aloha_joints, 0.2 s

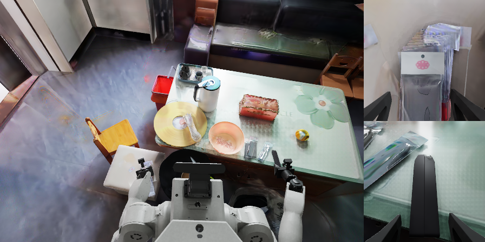R joints 31 -29 -33 105 -23 -30 28, 430 -568 18, 83 7 -56, 9 -100 0, 53. L joints -21 21 -3 -109 63 48 -50, 406 331 -144, 39 17 -90, 37 -93 -1, 67. Camera -123 47 1382, 54 2 -84, 4 -100 0
[-0.361, 0.372, -0.058, -1.901, 1.094, 0.833, -0.881, 0.74, 0.540, -0.502, -0.574, 1.840, -0.409, -0.532, 0.495, 0.59]

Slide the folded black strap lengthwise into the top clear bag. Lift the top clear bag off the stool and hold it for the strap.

[-0.361, 0.372, -0.058, -1.901, 1.093, 0.833, -0.881, 0.39, 0.540, -0.502, -0.573, 1.840, -0.409, -0.534, 0.495, 0.23]
